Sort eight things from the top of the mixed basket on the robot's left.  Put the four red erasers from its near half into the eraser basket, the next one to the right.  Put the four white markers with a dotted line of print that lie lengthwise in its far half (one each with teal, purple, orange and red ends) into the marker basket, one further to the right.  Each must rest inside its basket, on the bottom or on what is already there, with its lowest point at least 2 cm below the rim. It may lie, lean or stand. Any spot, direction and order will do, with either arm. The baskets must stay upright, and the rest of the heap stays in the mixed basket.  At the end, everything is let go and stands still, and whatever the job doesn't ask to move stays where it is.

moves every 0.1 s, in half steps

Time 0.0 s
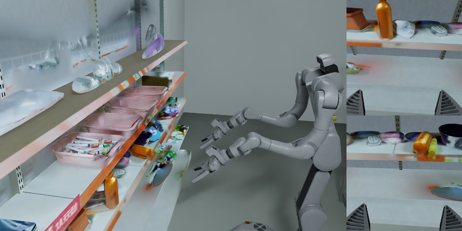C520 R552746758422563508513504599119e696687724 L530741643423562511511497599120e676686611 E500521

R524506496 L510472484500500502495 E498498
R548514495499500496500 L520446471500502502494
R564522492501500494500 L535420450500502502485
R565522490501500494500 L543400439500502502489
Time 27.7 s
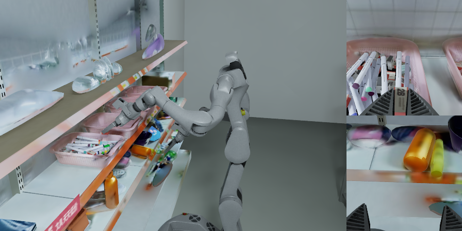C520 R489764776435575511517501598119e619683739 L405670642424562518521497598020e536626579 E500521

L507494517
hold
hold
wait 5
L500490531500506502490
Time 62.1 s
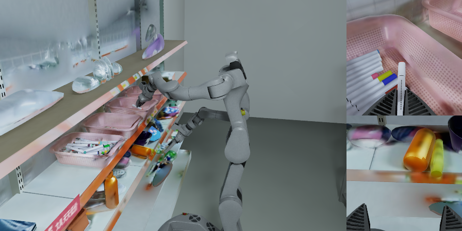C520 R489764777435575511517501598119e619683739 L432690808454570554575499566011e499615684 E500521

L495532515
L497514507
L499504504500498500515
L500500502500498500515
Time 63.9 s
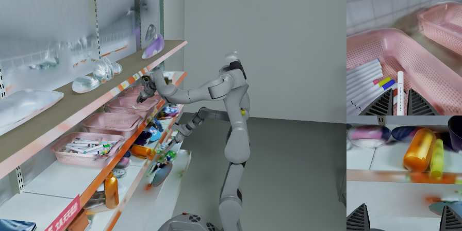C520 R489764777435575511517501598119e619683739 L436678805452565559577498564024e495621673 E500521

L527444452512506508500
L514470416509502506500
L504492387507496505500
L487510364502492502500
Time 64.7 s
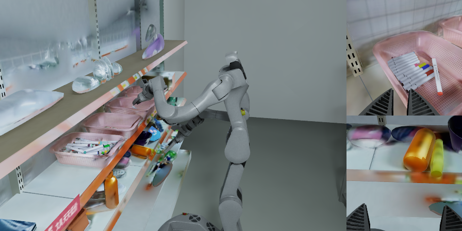C520 R489764777435575511517501598119e619683739 L433669760445558560572497569024e495638631 E500521

L476518356498490498500
L476518356498488498500
L478520358498488498500
L478520358498488498500e554476393
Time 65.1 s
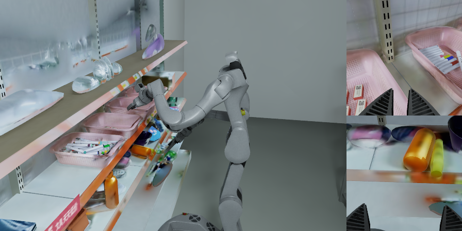C520 R489764777435575511517501598119e619683739 L427669732440558555566497575024e504638610 E500521

L480522357497486496500e561468396
L473512354498482498500
L474512356498482498500
L474512360499478496500
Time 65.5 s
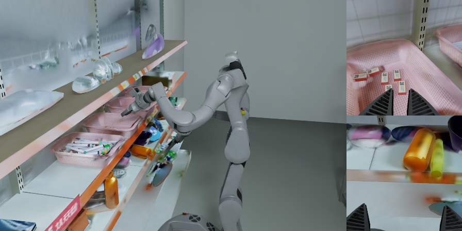C520 R489764777435575511517501598119e619683739 L421669704434558547557498582024e516631592 E500521

L474514358499474494500
L472510361497470495500
L470506359497464495500
L468506360497460496500
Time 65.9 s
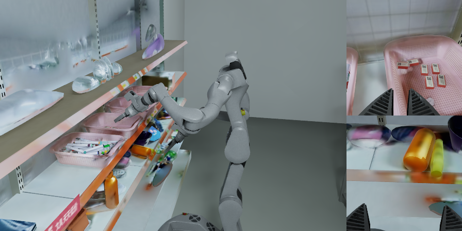C520 R489764777435575511517501598119e619683739 L415668676426560531537498593024e527624583 E500521

L469512361499458494500e533490481
L464512370498462492500e518496490
L458510380498468492500
L452508391501474494500
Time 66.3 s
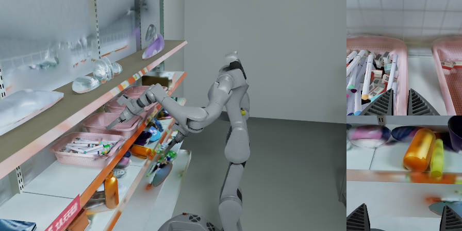C520 R489764777435575511517501598119e619683739 L407669650424563511513498599024e530621581 E500521

L451512398501478496500
L463524418499484496500
L472530430499488496500
L486522462499494496500
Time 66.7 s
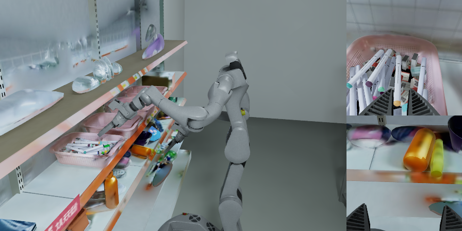C520 R489764777435575511517501598119e619683739 L400672635424565504503498600024e530620581 E500521

L497514484
L500506498
L500504498
L500504498
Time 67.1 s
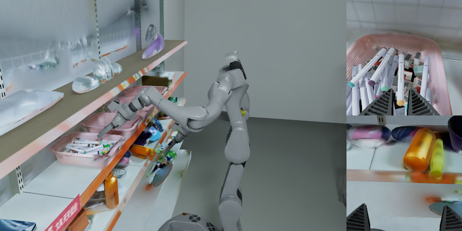C520 R489764777435575511517501598119e619683739 L400673634424565503503498600024e530620581 E500521

L500506498
L500504498
hold
hold
L484504501
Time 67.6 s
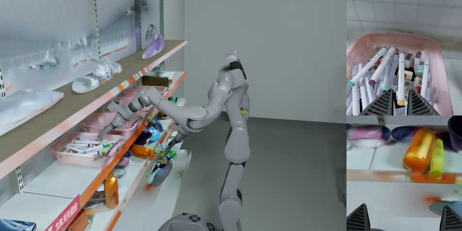C520 R489764777435575511517501598119e619683739 L399674634425566503502498600024e530621582 E500521

L468508502
L465514507
L467520509
L477524507
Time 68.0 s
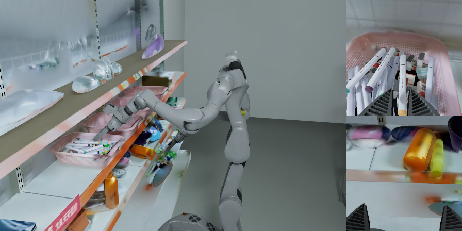C520 R489764777435575511517501598119e619683739 L393679634425566502502499600024e525624584 E500521

L481518506
L485516505
L489514504
L491510504
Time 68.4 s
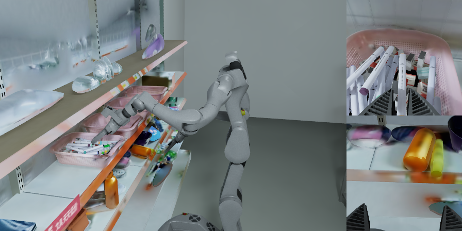C520 R489764777435575511517501598119e619683739 L391682634425566503502499600024e524626586 E500521

L493504504
L495500503
L496498503
L496498503502498502476
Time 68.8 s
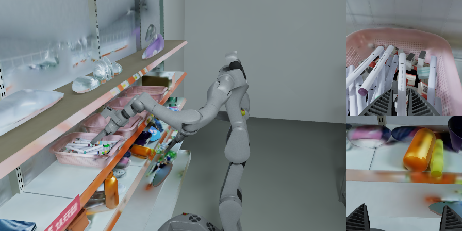C520 R489764777435575511517501598119e619683739 L390683634425566503502498600018e523626586 E500521

L496496503502498502476
L498498502500500500490
L500500502500500500490
L500500502500500500490
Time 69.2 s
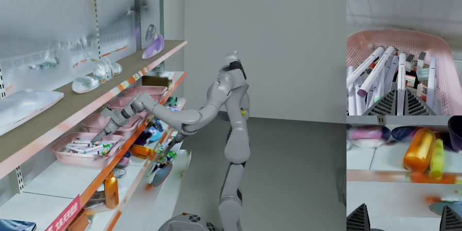C520 R489764777435575511517501598119e619683739 L390683634425566503502498600012e523626586 E500521

L515472505
L531446510500502502490
L563450532501506504490
L592474553499508506490
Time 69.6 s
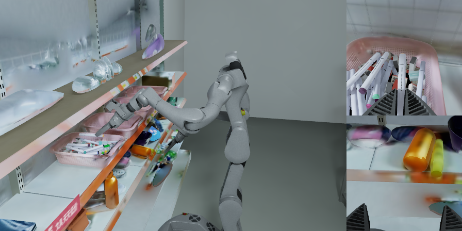C520 R489764777435575511517501598119e619683739 L398672639423563505504497600012e528623583 E500521

L591478557499508504490
L578472554498508502490
L540476529
L514496509
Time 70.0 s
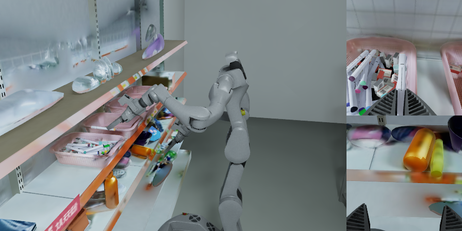C520 R489764777435575511517501598119e619683739 L410668648421561508508498600012e533620580 E500521

hold
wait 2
L498484533500508500490
L494468564500518500490
L499472600501530504490
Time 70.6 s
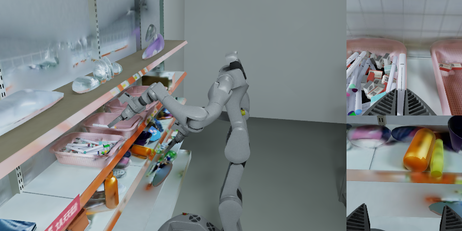C520 R489764777435575511517501598119e619683739 L410666656423562514517498599012e530621582 E500521

L508488623503538505490
L518506633501542504490
L519506635500540502490
L521504637500534502490
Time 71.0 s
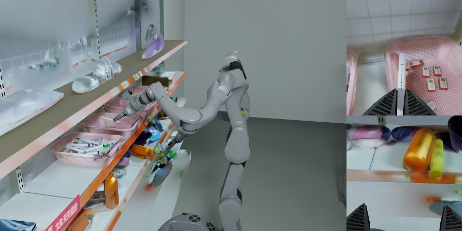C520 R489764777435575511517501598119e619683739 L414668683429561535543498590012e522627587 E500521

L521502637503530504490
L523494638503528504490
L525492638502524502490
L523486638500520502490
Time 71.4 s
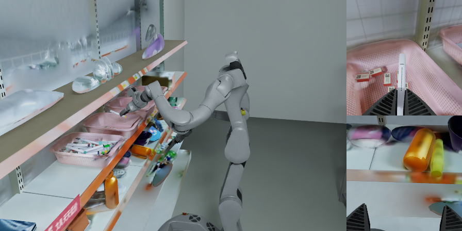C520 R489764777435575511517501598119e619683739 L419669710436560548559497581012e511632598 E500521

L523486636500516502490
L527484637501514504490
L529488637501512504490e445498584
L531490639502510502490e449492592
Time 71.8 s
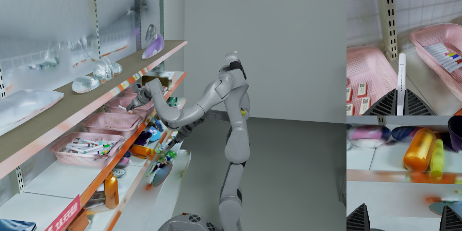C520 R489764777435575511517501598119e619683739 L426670737441560554566497575012e500634615 E500521

L525480636502508502490
L527482637502508502490
L531486639500508502490
L534488640500510502490
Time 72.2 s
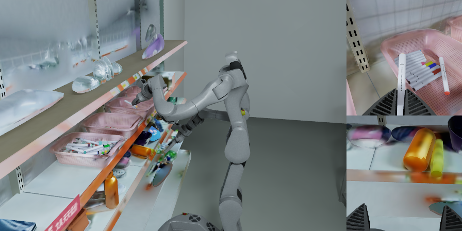C520 R489764777435575511517501598119e619683739 L432669764444560557570498572012e493633635 E500521

L532488640502510502490
L533488634502508502490
L533488628500508502490
L528490602500508502490
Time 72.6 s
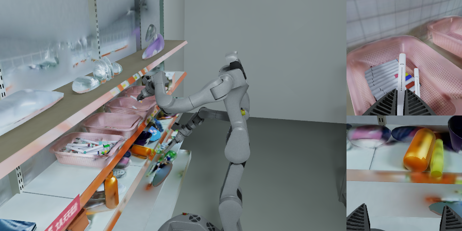C520 R489764777435575511517501598119e619683739 L438669789447559560574498568012e491629655 E500521

L522492579502506502490
L510496543
L503496516
L496496503
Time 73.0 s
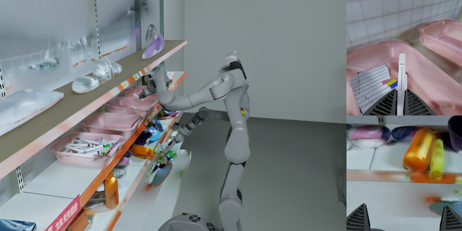C520 R489764777435575511517501598119e619683739 L440668796448559562575497566012e492627661 E500521

hold
hold
hold
hold
L485528509495496497490
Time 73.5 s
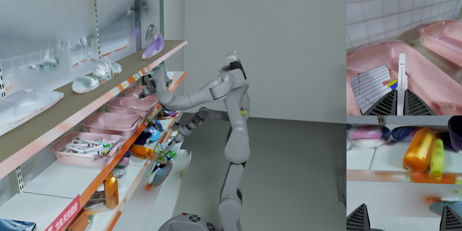C520 R489764777435575511517501598119e619683739 L439669797447559561575497567012e492627663 E500521

L473554518493494495490
L466582525493492493490
L465602527492490491490
L472588526495492493490
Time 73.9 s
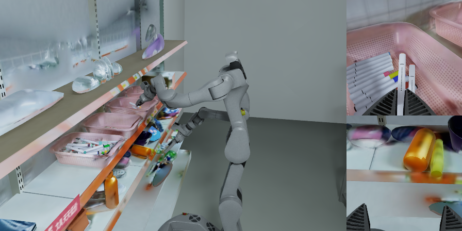C520 R489764777435575511517501598119e619683739 L432686801447565555571498571012e495625672 E500521

L478562525497496496490
L487534517
L494514509
L499502504500500500515
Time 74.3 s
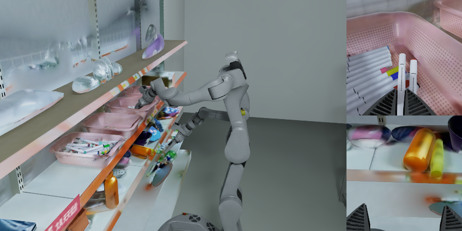C520 R489764777435575511517501598119e619683739 L430693804447566553570498572012e497624678 E500521

L500500500500500500515
L500500500500500500513
hold
hold
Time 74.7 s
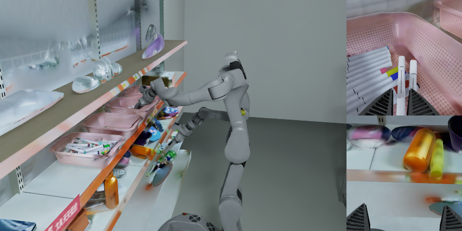C520 R489764777435575511517501598119e619683739 L430693804447566553570498572025e497624678 E500521

hold
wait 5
L508472490
L517442482502500502500
L533418473507506505500
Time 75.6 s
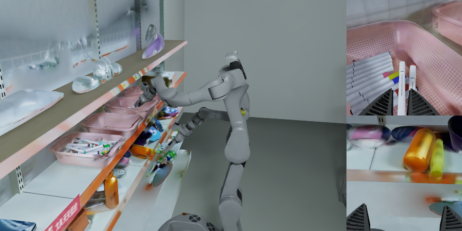C520 R489764777435575511517501598119e619683739 L432684802446564555570498571025e495625673 E500521

L544412465507510507500
L533430428507508507500
L519448398507504505500e491556392
L494482369502496502500e500560388
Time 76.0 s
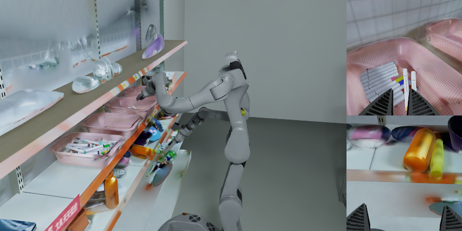C520 R489764777435575511517501598119e619683739 L437669787445558560573497569025e492632654 E500521

L485508360498494500500
L478512356498492498500
L473508354498492498500
L471510355498492500500
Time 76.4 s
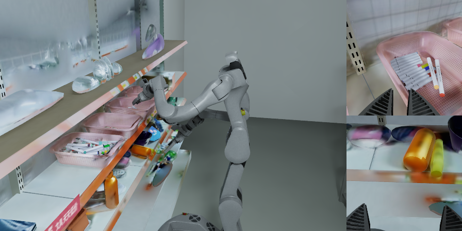C520 R489764777435575511517501598119e619683739 L432668759442558557569497572025e495637632 E500521

L474512356498492500500
L480518355498492498500
L480520355498490498500
L480520355498490498500e557472387
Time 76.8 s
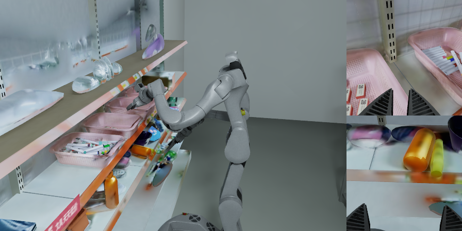C520 R489764777435575511517501598119e619683739 L427669732439558554564497576025e504637610 E500521

L480518357497490496500e562462392
L473508352498488498500
L475512354498488498500
L476514356495486497500
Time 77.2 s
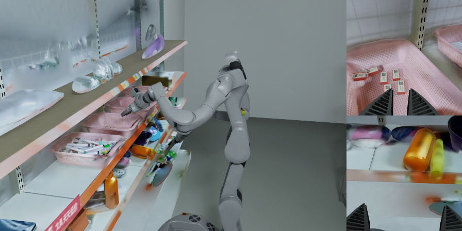C520 R489764777435575511517501598119e619683739 L421669703435558549558497581025e517629591 E500521

L473510354495484497500
L477510364497484496500
L480520365497482495500e564478461
L487526391497484495500e550500476
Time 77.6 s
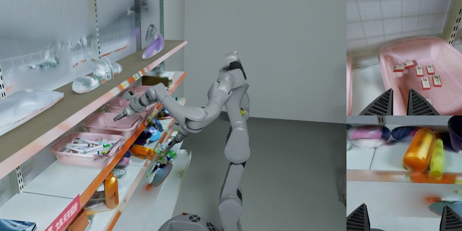C520 R489764777435575511517501598119e619683739 L415668677430559540548498587025e530622582 E500521

L500544416496488493500
L499530433497490495500
L490514439497490496500e517520495
L490502451499492496500e508534500
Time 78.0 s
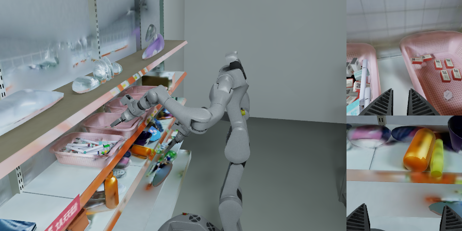C520 R489764777435575511517501598119e619683739 L413670665428561535542498591025e535622579 E500521

L495506462499494496500
L491498467
L491494465498496498500
L492498461498494498500e502508500
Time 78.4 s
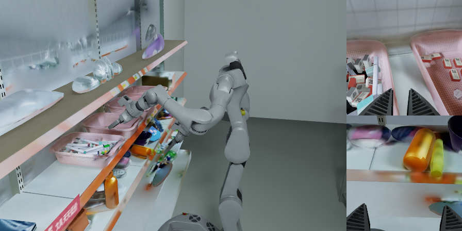C520 R489764777435575511517501598119e619683739 L411670656428562532539498592025e536624579 E500521

L492498459500492498500e506512499
L483498446499490496500
L472488432499490496500
L467492435499492496500
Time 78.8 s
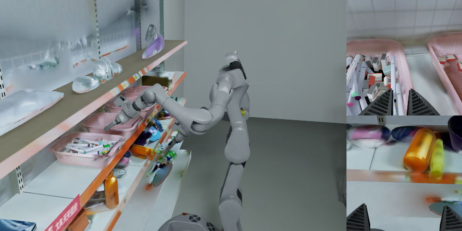C520 R489764777435575511517501598119e619683739 L407669645428563527533497594025e536623579 E500521

L467506437498492498500
L470506449498494498500
L472504461
L469496467500496498500
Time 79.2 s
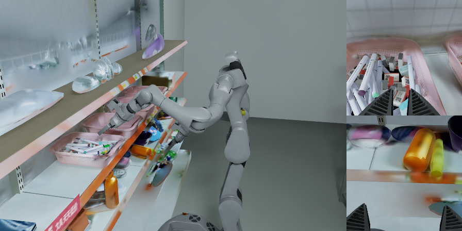C520 R489764777435575511517501598119e619683739 L401671636428565524529498596025e534621580 E500521

L468494470
L467490476
L469492478500498498500
L469496480
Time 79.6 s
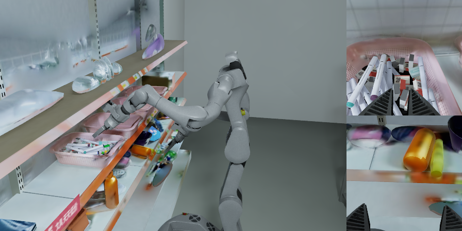C520 R489764777435575511517501598119e619683739 L394671631429567522527498596025e530620581 E500521

L464488481
L466490480500500500500
L466494480
L464492481500498498500
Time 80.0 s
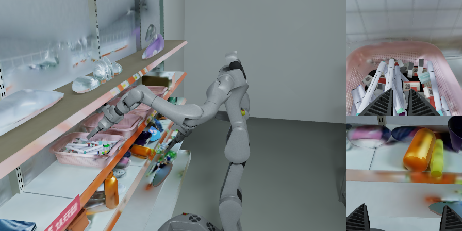C520 R489764777435575511517501598119e619683739 L388672626429567521527498596025e525619584 E500521

L463490479
L467500480e478480511
L471514477500500500500e484484509
L480504480
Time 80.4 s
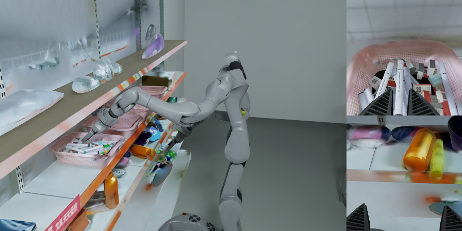C520 R489764777435575511517501598119e619683739 L382675622430569520527498596025e521617586 E500521

L491492496
L498496502
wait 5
L481510508
L462522514
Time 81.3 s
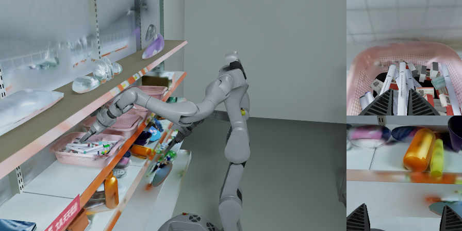C520 R489764777435575511517501598119e619683739 L379676622430568520527499596025e519617587 E500521

L466522513
L476514511
L485516505
L491518504
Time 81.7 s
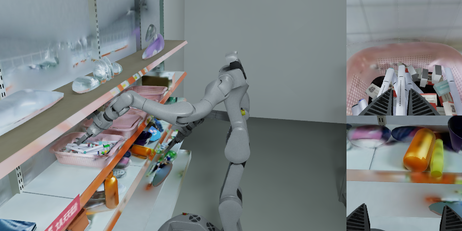C520 R489764777435575511517501598119e619683739 L375680624430568521527498596025e515618590 E500521

L492512502
L494510501
L496504501
hold
